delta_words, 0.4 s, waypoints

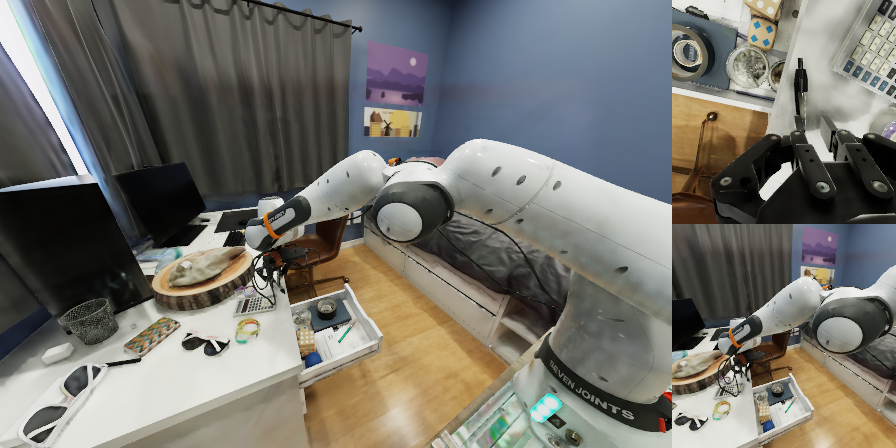R -248 509 607, -7 100 -4, -79 -8 -61, 24. Camera 523, -1 39 92, 100 1 0

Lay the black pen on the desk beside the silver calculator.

R up 11 away 1 tipaway 0 close 1
